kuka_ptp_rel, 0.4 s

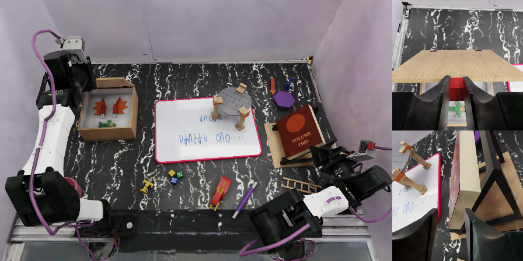R joints -66 48 14 5 -71 7, 219 -399 153, 98 11 -16, 1 -85 -53, 35. L joints 8 79 72 -19 5 2, 421 354 280, 90 4 -43, 5 -100 1, 18. Camera -168 12 930, 51 -1 -86, 0 -100 1

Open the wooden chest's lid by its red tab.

R: GRIP(36.0)
L: PTP_REL {A1 -0.80, A2 10.25, A3 12.39, A4 -0.86, A5 -0.64, A6 -0.37}
L: GRIP(14.3)
